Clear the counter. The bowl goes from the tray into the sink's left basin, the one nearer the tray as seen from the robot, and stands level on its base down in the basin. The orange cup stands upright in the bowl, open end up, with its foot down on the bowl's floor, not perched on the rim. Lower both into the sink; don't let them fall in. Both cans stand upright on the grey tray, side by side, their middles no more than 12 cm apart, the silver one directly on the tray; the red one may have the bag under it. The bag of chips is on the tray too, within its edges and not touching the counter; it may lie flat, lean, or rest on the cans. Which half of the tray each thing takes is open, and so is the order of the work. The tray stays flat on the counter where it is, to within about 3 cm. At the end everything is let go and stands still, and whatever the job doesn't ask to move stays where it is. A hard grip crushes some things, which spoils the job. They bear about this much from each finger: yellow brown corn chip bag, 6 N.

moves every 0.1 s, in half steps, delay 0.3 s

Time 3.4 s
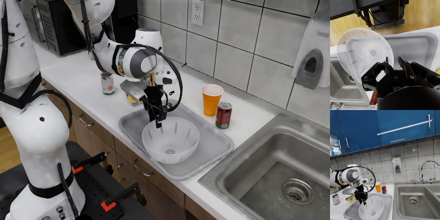C536 R496666456505600492444510583033e437521396

R505500486499500499485
R503500486499500499494
R501498490500500500494
R498480493500500500494
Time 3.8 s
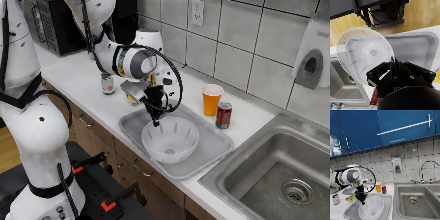C536 R496666455505600492445510583006e437521397

R497462494
R496444496
R494428494
R493430496
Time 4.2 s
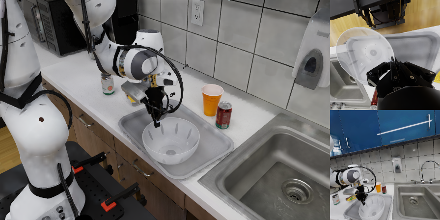C536 R497666455506600492445510583006e436520395

R490440499
R489458500
R486474500499496504494
R484484502500496506494
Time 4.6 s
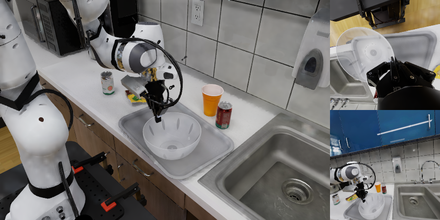C536 R498658454508599492446511584006e432519392

R483488503499496507494
R483488503499496507494
R486488503500496506494
R489488506
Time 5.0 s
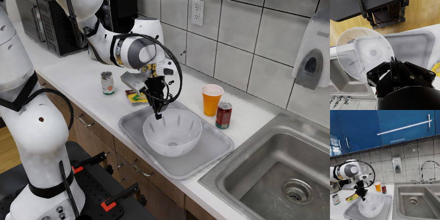C536 R498656454508599492446511584006e430519390

R492490506
R496494504
hold
hold
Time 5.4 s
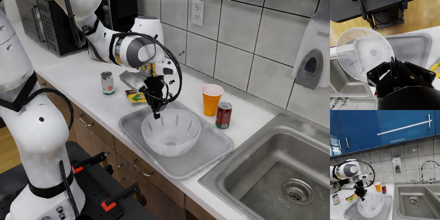C536 R497656454506600492445510583006e429519390

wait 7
R523502494
R544502484499502501494
R583502469499504501494
R617504454497506500494
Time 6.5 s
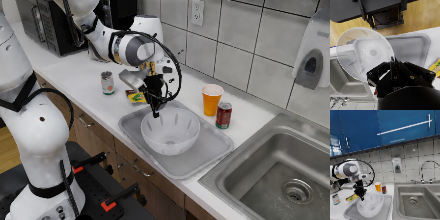C536 R496655454506600493445509583006e429519389

R646506443497506500494
R661508436496506499494
R668510435496506499494
R670512436494506500494
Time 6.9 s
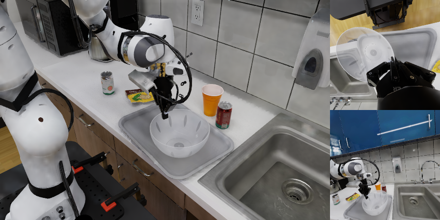C536 R509654449505600494447508585006e434520390

R670512439494506500494
R671512440494506500494
R671512440496506501494
R670514442497508500494
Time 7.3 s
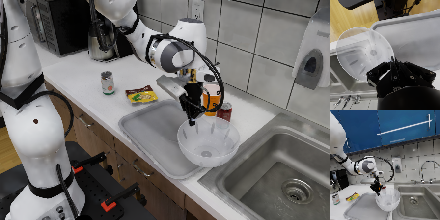C536 R534653438505600493451508587006e445522394

R670516444499508501494
R672520446499508501494
R667538447499508501494
R666558449499508501494
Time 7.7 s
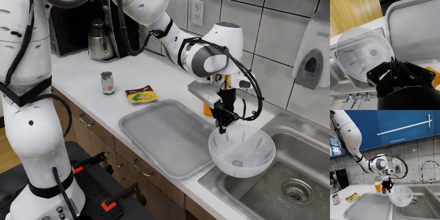C536 R558653428506599492455510589006e459527397

R646592458500506503494
R628618465
R597642477
R575654486500502500494
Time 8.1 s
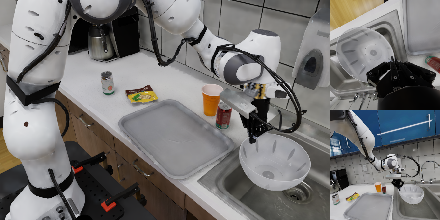C536 R580658419505599491458510590006e474537400

R552650498
R540640505
R530614506504502496494
R526590508504502496494
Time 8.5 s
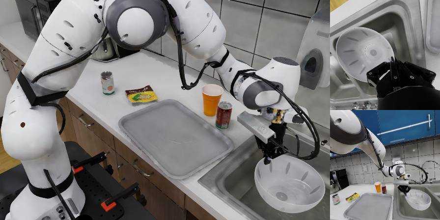C536 R589679414502599489459511591006e487551402

R524564507506504494494
R523546505506504494494
R520528505506504494494
R518516504506504494494
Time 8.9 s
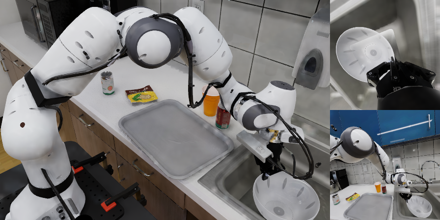C536 R590695415502599489458511590006e493561404

R516508504506504494494
R514506505506504494494
R513506504504504496529
R513508504504504496529
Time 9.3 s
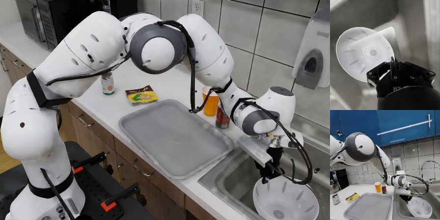C536 R591697415502599489458511590006e495563405

R509508503504504496528
R506508500503502497519
R501508501501502499511
R499504501
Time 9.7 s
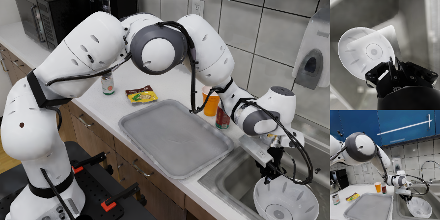C536 R593697415504599490459510591020e495564404

hold
hold
hold
hold
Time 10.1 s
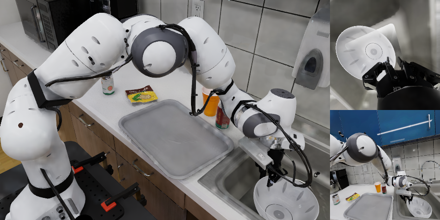C536 R593698415504600492460509591035e496564403

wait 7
R497474500
R497450503
R493402507
R487362510
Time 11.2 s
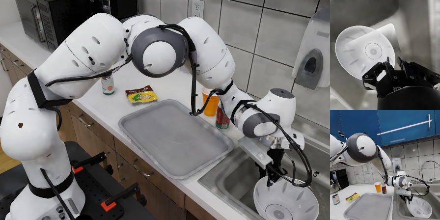C536 R593698415505600491460510591035e495563403

R471332519499494504500
R458316526499488507500
R437328551500470508540
R422346572499454510540
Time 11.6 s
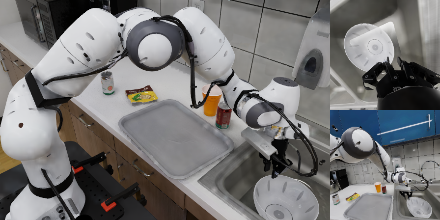C536 R596683418507599492459510591035e491557403

R411386589500438511540
R409420598500428511540
R409456598500422511533
R413478594500420511525
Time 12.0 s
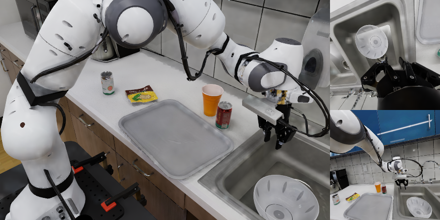C536 R592658429507599493445510583055e482545403

R417492592500418511516
R420496589500418511508
R423496589500418511500
R424494591502418510500
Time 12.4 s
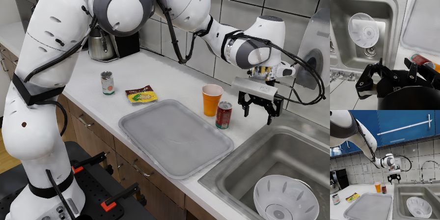C536 R582652447506600496418507557088e477540404

R428494586500422508500
R431496583500424508500
R439508569500432508500
R449518559500440508500
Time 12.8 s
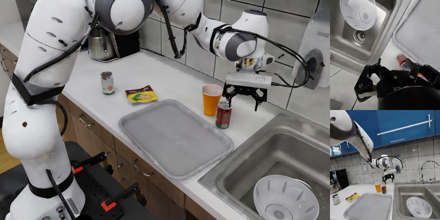C536 R573652463504600500402504521088e475540406

R464530535499458507500
R476538519497472506500
R487532504499482504500
R493520502500486503500
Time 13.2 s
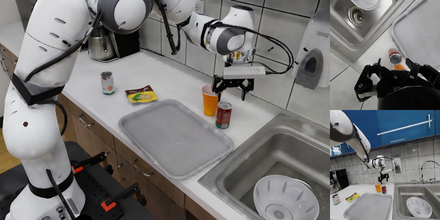C536 R565653474502600501400502493088e475540408

R497510503501490501500
R500504503501490501500
R500502503501492501500
R500502503501492501500
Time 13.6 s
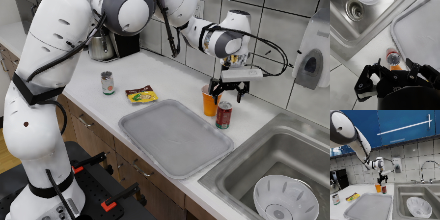C536 R563657475500600499401500489088e476542409

R500502503501494501500
R500502503
R500502503
R500502503
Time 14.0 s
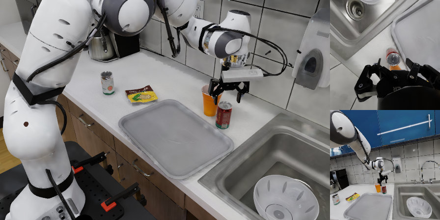C536 R563657475500600499401500486088e476542409

hold
hold
hold
hold
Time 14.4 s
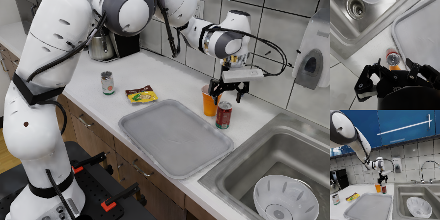C536 R563657475500600499401500485088e476542409

hold
hold
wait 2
R497512506
R496524510
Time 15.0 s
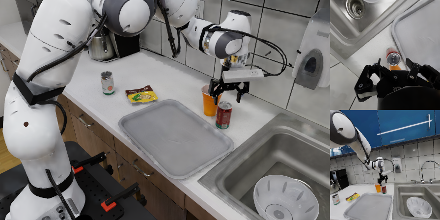C536 R563657475500600500401500485088e476542410

R496542510
R499556507
R501552504
R501542501
R503524500
R504508499
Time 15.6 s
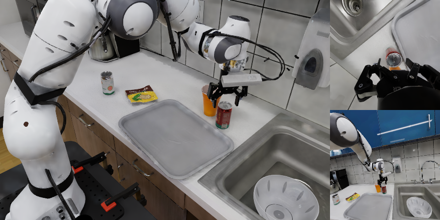C536 R563664476499600501401499485088e478544410

R506500497499500496460
R506496497499500496460
R504498496499500496460
R501498496497500497460
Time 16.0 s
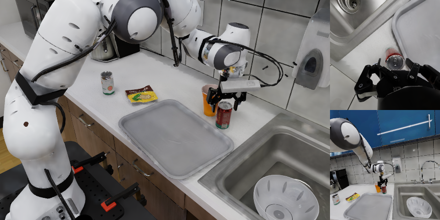C536 R562667477498600501401498485085e480546411

R500498494497500497460
R500498494497500497460
R499500496497502497460
R499500496499502499460
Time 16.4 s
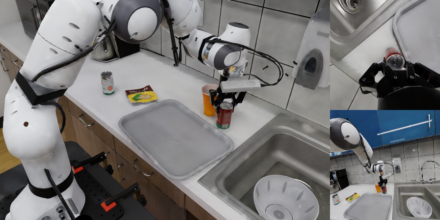C536 R563667477499600502401499484058e480546411

R499482496
R499464496
R497444497
R494426497
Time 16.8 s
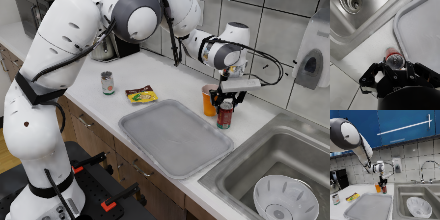C536 R563667477500600501401500484058e479546411

R491428497
R487438496
R486458497
R484474499
